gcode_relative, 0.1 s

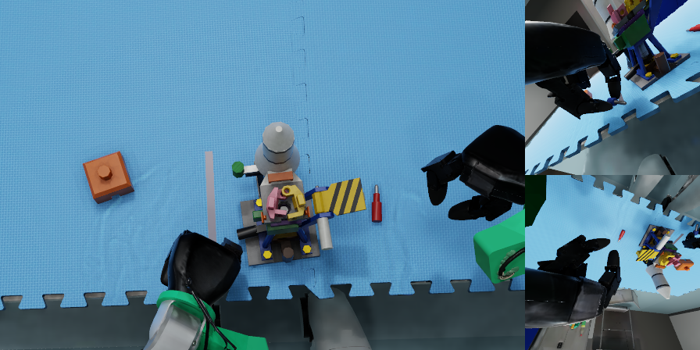R 284 -208 188, -15 34 -93, 66 73 16, 14, tips -2 72 132, -2 94 130, -43 38 56. L 244 94 43, 24 25 -94, -71 71 1, 11, tips 11 -78 130, 11 -92 130, -37 -38 67. Camera 79 29 1040, 29 -2 -96, -7 -100 0

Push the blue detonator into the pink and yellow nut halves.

T1 G91 G1 X0.0 Y0.0 Z0.0 A0.0 B0.0 C0.0 S21.4
T2 G91 G1 X0.0 Y0.0 Z0.0 A0.0 B0.0 C0.0 S0.0
